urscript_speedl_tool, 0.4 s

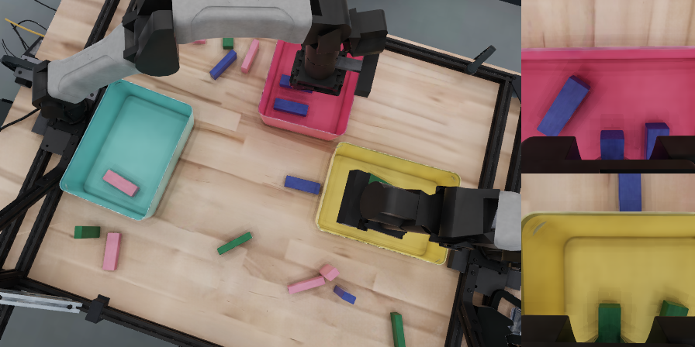R 243 683 27, -27 96 9, 28 -1 96, 20. L 82 677 318, 11 99 1, -27 4 -96, 21. Camera 710, 0 99 17, 100 0 0

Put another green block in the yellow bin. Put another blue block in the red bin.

speedl(in_tool([0.001, 0.000, 0.000, 0.00, 0.01, 0.00]), a=5) # right
rq_move(255) # right
speedl(in_tool([-0.003, -0.003, -0.001, 0.01, -0.01, -0.01]), a=5) # left
rq_move(255) # left
